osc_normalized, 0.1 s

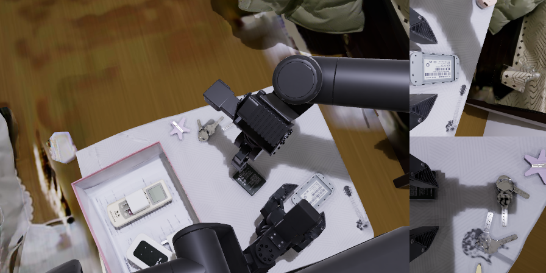R 353 -115 36, 1 -1 -100, 49 -87 1, 59. L 210 -194 46, 34 -73 -60, -91 -42 0, 75. Camera 159 55 905, 29 -9 -95, -29 -96 0

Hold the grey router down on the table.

[-0.040, 0.019, -0.005, 0.000, 0.000, 0.000, -0.10, 0.000, 0.000, 0.000, 0.000, 0.000, 0.000, -0.40]
